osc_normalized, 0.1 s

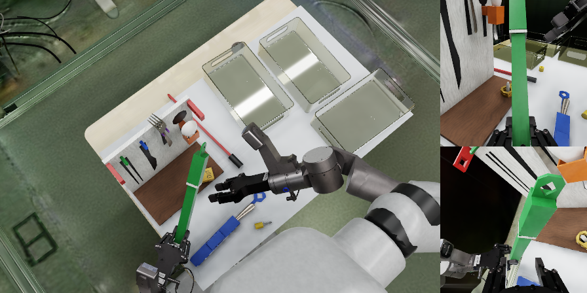R 270 -93 208, 49 73 -47, 33 -66 -68, 41. L 267 31 98, 44 -88 -16, -89 -46 9, 23. Camera 109 34 1206, 23 -20 -95, -64 -77 0

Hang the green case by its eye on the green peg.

[0.013, 0.017, -0.015, -0.007, -0.001, -0.001, -0.19, 0.006, 0.004, 0.010, -0.021, -0.004, 0.013, 1.00]
